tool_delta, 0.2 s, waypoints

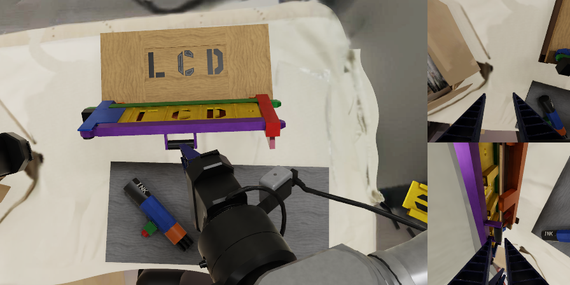R -26 561 36, -31 70 64, 7 69 -72, 22. L -299 606 38, -6 98 20, 97 0 26, 44. Camera 749, 3 100 10, 100 -3 0

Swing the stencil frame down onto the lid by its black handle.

R500500513499500500499 L501500500500500500501
